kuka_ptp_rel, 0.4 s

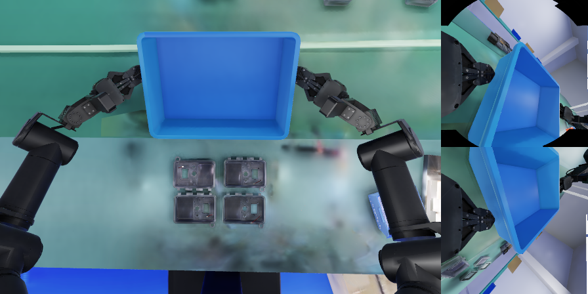R joints -28 -39 35 -57 -5 -28 30, 603 -218 135, 65 66 -36, 73 -42 55, 0. L joints -40 45 -58 -55 17 -29 -22, 604 224 135, 66 -66 -36, -72 -42 -55, 0. Camera 316 -24 881, 7 3 -100, 1 -100 -3

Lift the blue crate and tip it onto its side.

R: PTP_REL {A1 2.32, A2 -0.53, A3 -3.30, A4 0.38, A5 12.23, A6 -10.44, A7 -10.53}
L: PTP_REL {A1 0.92, A2 2.68, A3 -0.10, A4 -1.75, A5 -11.61, A6 -7.40, A7 12.18}
